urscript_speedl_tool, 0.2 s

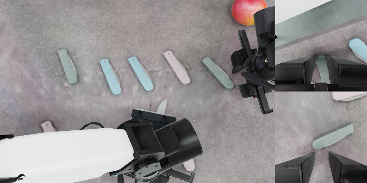R 226 700 345, -12 96 26, -26 -28 92, 25. L 32 708 156, 8 99 15, -94 3 34, 20. Camera 723, 2 91 41, 100 -2 0

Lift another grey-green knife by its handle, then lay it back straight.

speedl(in_tool([0.000, -0.001, 0.002, 0.00, 0.00, 0.00]), a=5) # right
rq_move(184) # right
speedl(in_tool([0.000, -0.003, 0.008, -0.02, 0.01, 0.00]), a=5) # left
rq_move(255) # left
